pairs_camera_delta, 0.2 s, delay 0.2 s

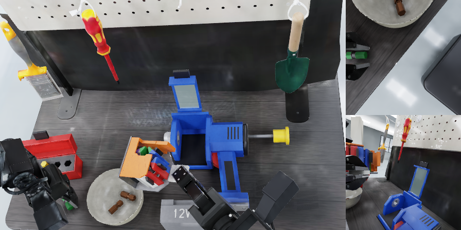R 19 112 751, -53 -54 65, 45 48 76, 7. L -240 203 928, 24 55 80, -82 56 -14, 24. Camera 856, -19 -51 -84

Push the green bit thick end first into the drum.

R: position x=+0 y=+0 z=+0 grip=-7 | L: position x=-12 y=-20 z=+14 rotation rx=+0.2 ry=+0.1 rz=+0.5 grip=+1
